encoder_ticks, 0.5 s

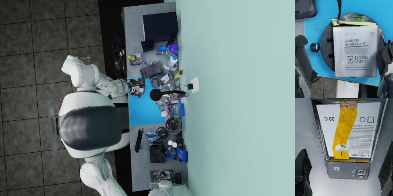R joints 36 -41 -86 -88 45 3 30, 352 -451 27, 3 4 -100, -6 -100 -4, 89. L joints 115 -65 -65 -138 96 36 -71, 252 213 74, 52 12 -84, 6 -99 -10, 82. Camera 276 14 1510, 3 8 -100, 99 -12 2
2452,1585,1071,1050,2557,2079,2390,89,3353,1303,1309,481,3138,2461,1245,82

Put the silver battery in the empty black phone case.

2489,1588,1055,1034,2554,2084,2406,90,3345,1256,1328,489,3194,2450,1209,82
